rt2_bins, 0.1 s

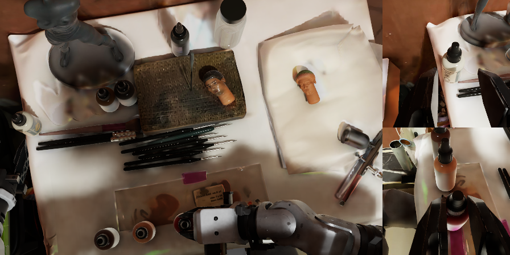R 131 41 80, 9 84 -54, 100 -10 1, 20. L 294 298 103, 86 -16 -48, -17 -99 3, 38. Camera 154 29 870, 16 -2 -99, -15 -99 0

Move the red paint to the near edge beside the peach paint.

0 128 128 128 128 128 128 255 128 128 128 128 128 128 133
